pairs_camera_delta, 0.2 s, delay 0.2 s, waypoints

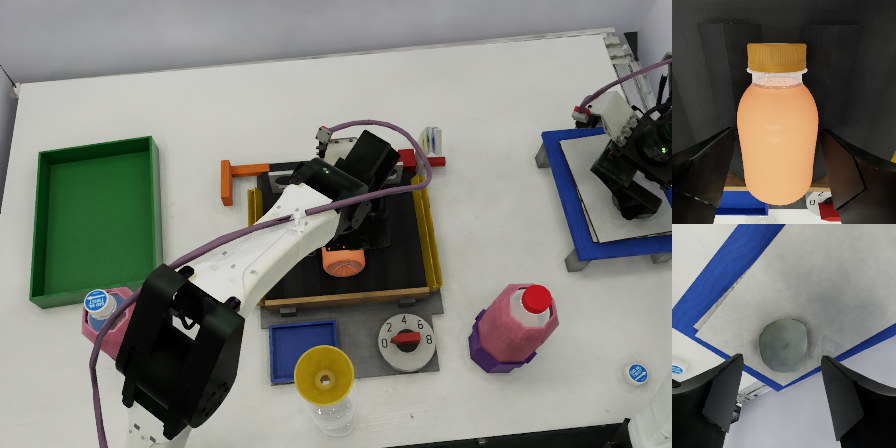R 442 -49 875, -13 34 93, 59 -72 35, 76. L 7 28 910, -2 7 100, 100 -9 3, 83. Camera 888, -2 -43 -90

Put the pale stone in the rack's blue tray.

R: position x=+1 y=+8 z=+15 rotation rx=+0.5 ry=+1.2 rz=+0.4 grip=-1 | L: position x=+0 y=+0 z=+0 rotation rx=-0.3 ry=-0.4 rz=+0.2 grip=-1
